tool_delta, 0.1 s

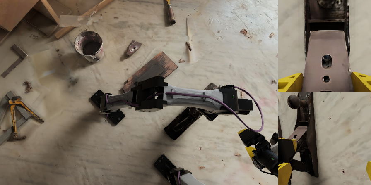R 420 651 -47, -18 83 54, 56 53 -63, 94. L 286 719 98, 6 99 9, 68 3 -73, 59. Camera 820, 0 97 23, 100 0 0

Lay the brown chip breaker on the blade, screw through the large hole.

R500500500500500500501 L495500506500500500482
